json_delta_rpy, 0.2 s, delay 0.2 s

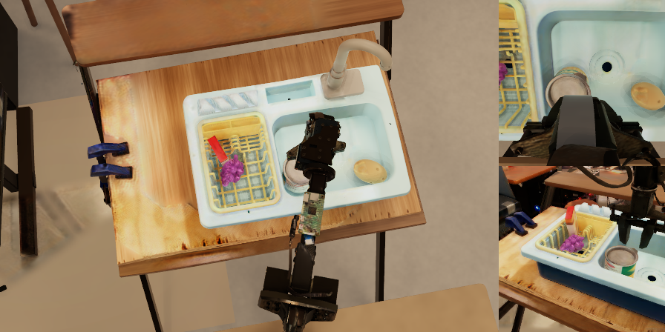R 346 -120 127, 4 1 -100, 1 -100 -1, 25. Camera 0 51 1253, 30 -5 -95, -16 -99 0

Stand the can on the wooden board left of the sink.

{"arm": {"position": {"x": 0.1, "y": -0.1, "z": -1.9}, "grip": 0.48}}
